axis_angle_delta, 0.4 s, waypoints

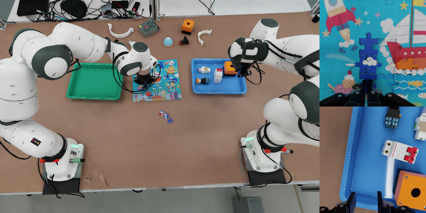R 370 -449 152, 0 0 -100, 99 14 0, 36. L 393 88 17, 0 0 -100, 5 -100 0, 6. Camera -233 9 1076, 41 0 -91, -4 -100 -1

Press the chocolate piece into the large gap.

right position: 0.0 0.0 0.0; rotation: 0.42 0.11 0.90 0.1; gripper: 3.6
left position: -1.0 -0.6 2.0; rotation: -0.25 -0.11 -0.96 0.6; gripper: 2.0
